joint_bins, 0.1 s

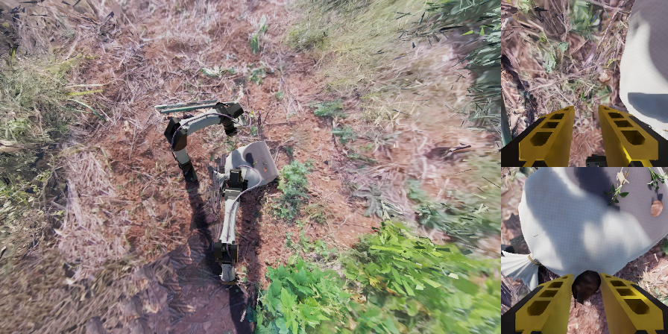R joints 61 127 110 -50 6 7, 270 101 128, 28 29 -92, 79 -61 5, 34. L joints 10 103 82 -63 2 15, 351 404 138, 12 -1 -99, -9 -100 0, 32. Camera 259 -66 1229, 9 19 -98, 91 -43 0

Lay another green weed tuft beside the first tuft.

122 110 103 135 126 126 0 114 134 145 116 127 108 88
